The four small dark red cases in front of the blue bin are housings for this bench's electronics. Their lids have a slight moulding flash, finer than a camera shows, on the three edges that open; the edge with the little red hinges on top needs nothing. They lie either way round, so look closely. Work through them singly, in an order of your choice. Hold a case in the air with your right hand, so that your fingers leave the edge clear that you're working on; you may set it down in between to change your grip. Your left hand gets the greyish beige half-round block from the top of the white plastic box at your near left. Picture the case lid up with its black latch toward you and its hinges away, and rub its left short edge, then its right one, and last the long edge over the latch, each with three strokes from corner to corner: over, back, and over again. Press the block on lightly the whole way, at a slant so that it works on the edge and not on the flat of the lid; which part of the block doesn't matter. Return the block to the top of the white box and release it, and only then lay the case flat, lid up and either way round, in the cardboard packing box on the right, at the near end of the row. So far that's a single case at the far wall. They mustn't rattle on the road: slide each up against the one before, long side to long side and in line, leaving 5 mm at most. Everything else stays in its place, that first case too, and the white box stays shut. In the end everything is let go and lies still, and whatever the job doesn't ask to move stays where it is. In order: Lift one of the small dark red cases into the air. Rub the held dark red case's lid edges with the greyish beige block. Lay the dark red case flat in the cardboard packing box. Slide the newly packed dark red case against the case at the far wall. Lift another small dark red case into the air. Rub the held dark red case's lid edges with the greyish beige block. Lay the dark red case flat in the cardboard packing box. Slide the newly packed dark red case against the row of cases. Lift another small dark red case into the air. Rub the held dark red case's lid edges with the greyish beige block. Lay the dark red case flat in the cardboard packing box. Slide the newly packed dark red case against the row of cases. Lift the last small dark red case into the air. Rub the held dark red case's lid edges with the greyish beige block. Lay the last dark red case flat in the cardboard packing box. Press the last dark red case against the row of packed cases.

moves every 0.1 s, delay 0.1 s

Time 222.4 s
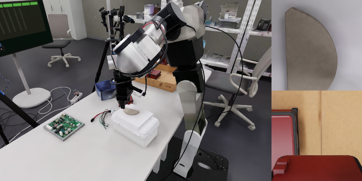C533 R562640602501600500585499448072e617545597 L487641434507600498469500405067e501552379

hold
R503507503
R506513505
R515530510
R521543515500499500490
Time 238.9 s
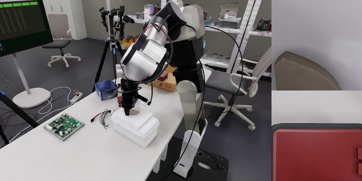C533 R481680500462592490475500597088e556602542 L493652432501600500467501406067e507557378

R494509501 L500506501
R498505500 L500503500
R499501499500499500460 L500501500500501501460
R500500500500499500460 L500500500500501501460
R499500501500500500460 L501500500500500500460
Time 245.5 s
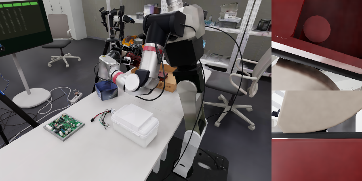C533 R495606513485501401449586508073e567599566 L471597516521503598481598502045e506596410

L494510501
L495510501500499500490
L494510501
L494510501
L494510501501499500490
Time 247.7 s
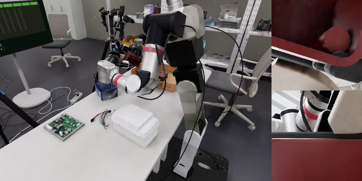C533 R495606512486501401449585508073e567599566 L468602516518501598481598502045e507598412

L506489498
L505489498501499500490
L505490499
L506490499
L506489499
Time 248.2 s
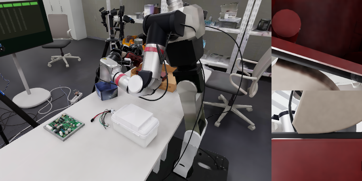C533 R495606512486501401449585508073e567599566 L471598515517501599481598502045e509598410

L506489499
L506489499
L506489498501499500490
L506490498
L505492499
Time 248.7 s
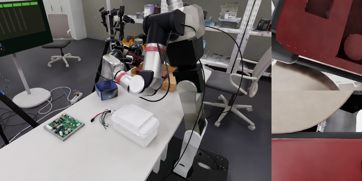C533 R495606512486501401449585508073e567599566 L474593514516501599481598503045e511597407

L504493500
L502496500
L501498500
L501498500
L501498500
L501498500
hold
L499500500
L498502501
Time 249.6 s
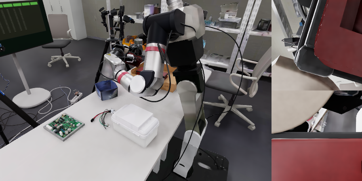C533 R495606512486501401449585508073e567599566 L475592514516500599481598503045e511596407

L497506501
L495508502499501500490
L494510502
L494510502
L494510502
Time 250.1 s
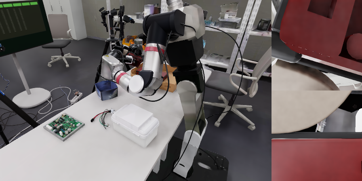C533 R495607512485501401449586508073e567599566 L473595514518501598481598503045e510597408

L494510502
L494510501
L495510501
L494510501
L494510502
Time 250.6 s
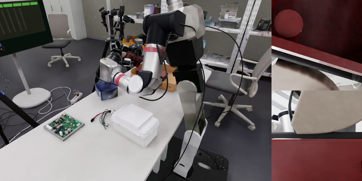C533 R495606512486501401449586508073e567599566 L470599515518501598481598503045e509598411

L494510502
L495510501
L495510501
L494510501
L494510501
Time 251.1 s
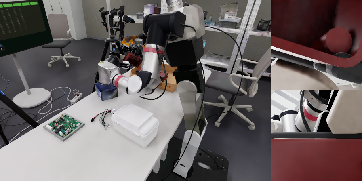C533 R495606512486501401449586508073e567599566 L468604516518500598481598503045e508599413

L494510501
L496508501
L497506501
L499504500
L499503500
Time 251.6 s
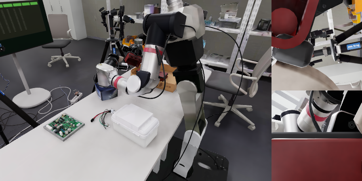C533 R495606512486501401449586508073e567599566 L466607516518500598481598503045e507600415

L499502500
L500502500
L500502500
L500502500
L500502500
L500502500
L494500499
L488498499
R500501500500499495490 L473492497
R501503499501499489490 L462486496
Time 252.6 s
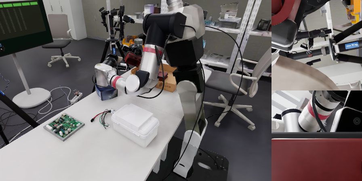C533 R495606512486501401450586508073e567599566 L463607515518501598481598502045e505599416

R501505499502498477490 L463485497500500501490
R500507498503497467490 L470486498500500502490
R499509498505498457490 L491485501499502507490
R500510498507500449490 L510483504497504511490
R500511498509503447490 L529477508495507517490
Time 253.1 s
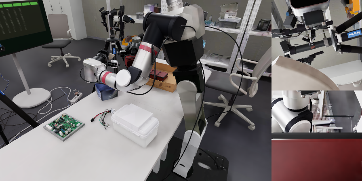C533 R494608511492512401507599512073e563595570 L452600514521504598475597501045e494595418

R500511497510504449490 L540472510495509522490
R500510497511507449490 L547468511496510525490
R499510498512510450490 L548467512497510527490
R500510498513512451490 L540472510499509522490
R500510498513514451490 L531477508501507517490
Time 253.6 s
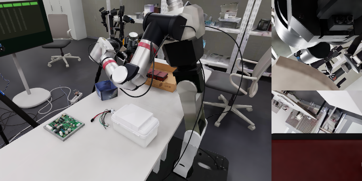C533 R494613509502534406587545518073e556588576 L473586520530524592438578500045e491590411

R499510499514517454490 L519489504501504510490
R499510499515519456490 L512498500501502505490
R500508499512516465490 L508511495
R500507499510513473490e494495500 L509519492
R500505501507509483490e497499499 L509523490
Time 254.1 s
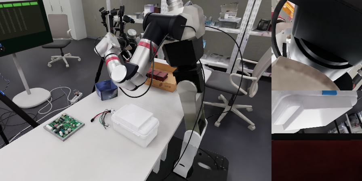C533 R494617508508551415594467489073e551581579 L482585520532528591428569505045e492589409

R501502500503504493490 L509523490
R501502501502502497490 L506516493
R501502501 L503509496
R500502502 L500503499
R500503502
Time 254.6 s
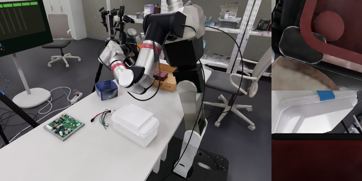C533 R494617507509554416589458482073e550581579 L486594516532528590428569505045e500591406

R500503502
R500502502
hold
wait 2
L500500499501501502490
L500501499502501503490
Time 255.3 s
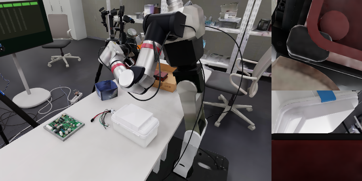C533 R494617508509555417589458481073e550581579 L486594516532527591428569505045e500591406

L501502499502501503490
L501502498501501504490
L501502498
L501502498
L502502499
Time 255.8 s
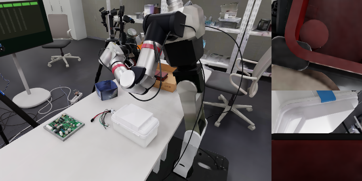C533 R494617508509555417589458481073e550581579 L486595516532527591425565507045e501592406

L500500500
hold
hold
hold
hold
R500498500
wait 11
L499501500
L497502501
L493504501
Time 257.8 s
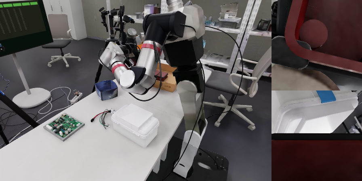C533 R494617508509555417589458481073e550581579 L486594516532527591424565508045e501592406

L491505501
L490506502500499499490
R500501500 L489506502
L490506502
L490506502
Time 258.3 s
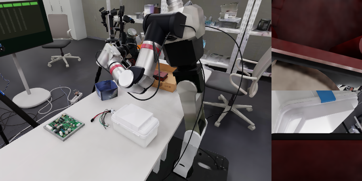C533 R494617508509555417589458481073e550581579 L481596517532526591425565507045e499592408

L490505502
R500501500 L491505502
L491505502
L491505503
L491505503501499499490
